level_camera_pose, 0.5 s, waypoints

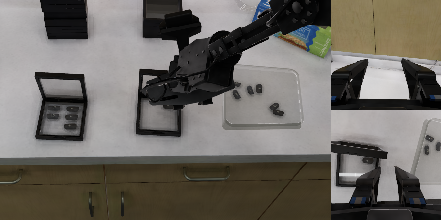R 108 650 458, 15 91 39, 97 -22 14, 28. L -367 214 219, -27 -10 96, 96 2 28, 65. Camera 701, 7 83 55, 100 -9 0
R527663365515591539597478514028 L408553305473490596596502528065

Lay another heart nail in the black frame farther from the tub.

R550661367521596519590474536026
